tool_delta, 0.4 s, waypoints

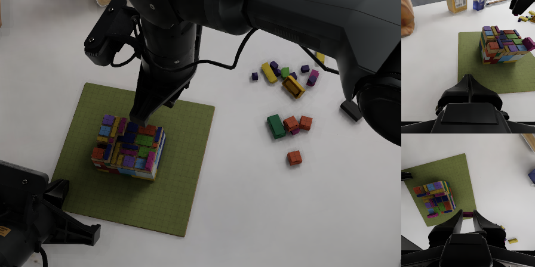R -54 615 329, -5 100 2, 43 0 90, 22. L -201 674 216, 22 68 70, 96 0 -29, 0. Camera 688, -2 92 40, 100 2 0

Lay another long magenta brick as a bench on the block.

R497467491502502481490 L494500501500496500500
